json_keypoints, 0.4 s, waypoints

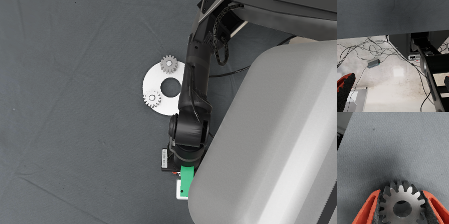R 176 36 17, -13 32 -94, 91 41 1, 42. L 131 236 180, -29 1 -96, -13 -99 3, 97. Camera 211 56 924, 7 -14 -99, -90 -44 0
{"right": {"points": [191.8, -1.8, 129.4, 147.5, 23.8, 16.6, 204.0, 48.8, 17.0]}, "left": {"points": [165.6, 235.3, 295.3, 123.2, 178.1, 182.2, 138.4, 294.4, 178.7]}}

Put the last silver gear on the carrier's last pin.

{"right": {"points": [195.5, -23.2, 168.6, 173.2, 13.1, 55.9, 192.2, 19.5, 56.0]}, "left": {"points": [165.6, 235.3, 295.3, 123.3, 178.1, 182.2, 138.5, 294.4, 178.6]}}
